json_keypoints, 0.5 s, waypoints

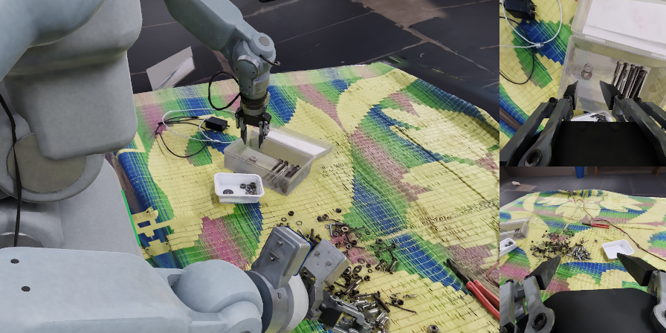R 295 -318 234, 77 24 -59, 29 -96 -2, 101. L 423 315 90, 8 23 -97, 75 -66 -9, 39. Camera -22 -692 809, 32 74 -59, 92 -40 0
{"right": {"points": [202.6, -347.6, 304.2, 277.8, -260.3, 234.9, 312.9, -376.4, 232.8]}, "left": {"points": [412.8, 288.1, 206.0, 444.7, 295.8, 86.8, 400.4, 335.0, 92.3]}}

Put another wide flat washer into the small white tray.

{"left": {"points": [428.2, 307.9, 140.0, 462.7, 320.4, 21.8, 414.2, 356.5, 27.0]}}
